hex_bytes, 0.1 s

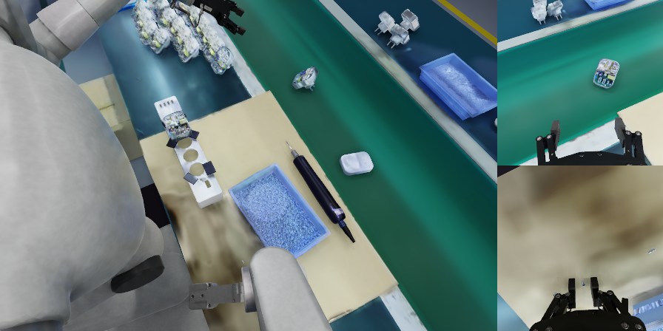R 37 685 39, 0 100 1, -11 -1 99, 19. L -25 508 721, 82 57 8, 8 3 -100, 71. Camera 701, 0 88 47, 100 0 0

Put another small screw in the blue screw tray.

8037FF810800800800D24800800800800800800000
